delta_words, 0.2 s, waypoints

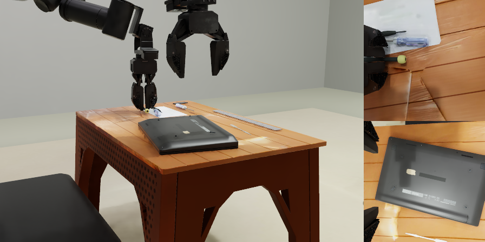R 39 126 1009, 1 100 0, 88 -1 48, 82. L -128 260 1392, 0 100 -1, -95 0 -30, 8. Camera 284, 0 22 98, 100 1 0

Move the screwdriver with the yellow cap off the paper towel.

R right 0 tipaway 0 L right 2 up 24 away 2 tipaway 0 close 8
